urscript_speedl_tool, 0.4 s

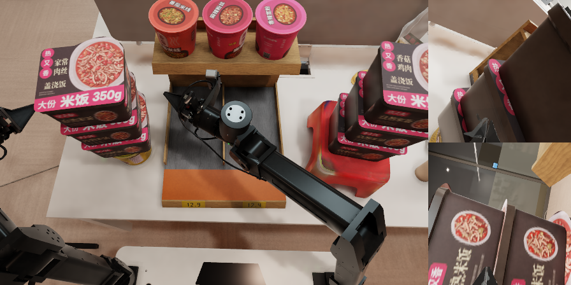R -109 542 349, -85 -3 53, 9 97 21, 0. L -409 534 313, 56 29 78, 70 -67 -25, 0. Camera 873, 0 92 39, 100 0 0

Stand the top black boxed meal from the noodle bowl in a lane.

speedl(in_tool([-0.003, -0.013, 0.046, 0.10, -0.02, 0.12]), a=5) # right
rq_move(255) # right
speedl(in_tool([0.026, 0.007, 0.022, -0.12, -0.04, -0.04]), a=5) # left
rq_move(255) # left
